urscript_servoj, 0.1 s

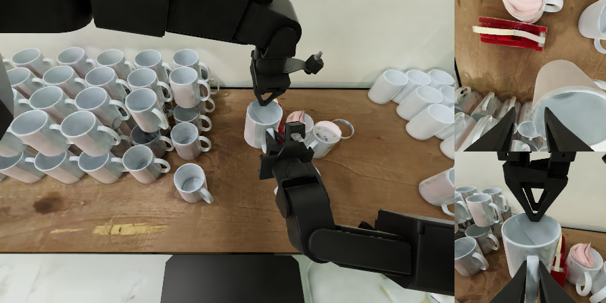R joints -20 28 79 -120 -7 -71 32, 475 -74 217, 96 17 -24, 17 -98 1, 13. L joints 90 -3 -111 74 87 -13 -68, 576 -62 237, 7 0 -100, -99 -7 -7, 32. Torso joints 60. Base. Camera 217 26 593, 50 0 -87, 0 -100 0
servoj([-0.3523, 0.4834, 1.3871, -2.0862, -0.1276, -1.2444, 0.5602]) # right
rq_move(221) # right
servoj([1.5724, -0.0568, -1.9389, 1.2958, 1.5123, -0.2342, -1.1842]) # left
rq_move(173) # left
set_torso([0.060])
set_base([0.000, 0.000, 0.0000])

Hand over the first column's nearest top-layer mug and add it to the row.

servoj([-0.3563, 0.4834, 1.3871, -2.0886, -0.1273, -1.2444, 0.5588]) # right
rq_move(255) # right
servoj([1.5724, -0.0557, -1.9389, 1.2958, 1.5123, -0.2342, -1.1842]) # left
rq_move(172) # left
